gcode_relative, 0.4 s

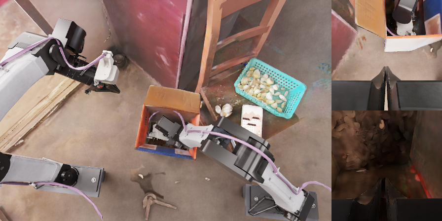R 204 -26 -166, 14 13 -98, 99 -8 13, 6. L 282 200 163, -7 -76 -65, -100 9 0, 0. Camera 67 -1 735, 27 7 -96, 10 -99 -4

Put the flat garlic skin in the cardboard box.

T1 G91 G1 X0.7 Y0.4 Z-5.4 A-0.4 B0.1 C-0.1 S17.6
